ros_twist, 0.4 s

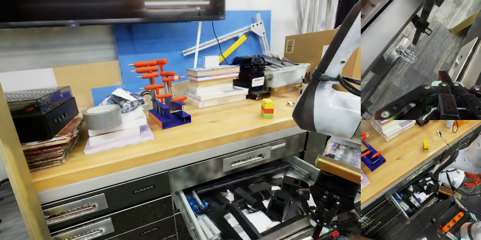R 294 24 173, -19 52 -84, 82 55 16, 0. Camera 89 381 598, 91 -23 -35, -27 -96 -8

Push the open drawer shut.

twist: {linear: {x: 0.174, y: 0.011, z: -0.008}, angular: {x: 0.06, y: -0.76, z: -0.12}}
gripper: {position: 0.000}
